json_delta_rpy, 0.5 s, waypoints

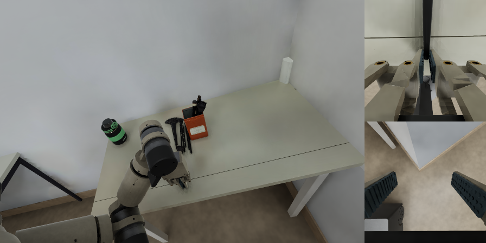R 450 -434 -202, 41 -2 -91, -1 -100 2, 76. L 458 282 27, 1 0 -100, 58 -82 1, 8. Base. Head 32 50. Camera 297 22 624, 51 49 -70, 47 -84 -25

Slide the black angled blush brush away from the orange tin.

{"right": {"position": {"x": -0.4, "y": 0.1, "z": -0.5}, "rotation": {"roll": 0.0, "pitch": 0.1, "yaw": 0.0}}, "left": {"position": {"x": -4.4, "y": -2.7, "z": -6.0}, "rotation": {"roll": 0.5, "pitch": 0.0, "yaw": 0.0}, "grip": 0.43}, "base": {"forward": -0.1, "left": -0.1, "turn_left": 0.1}, "head": {"pan": -0.3, "tilt": 0.0}}
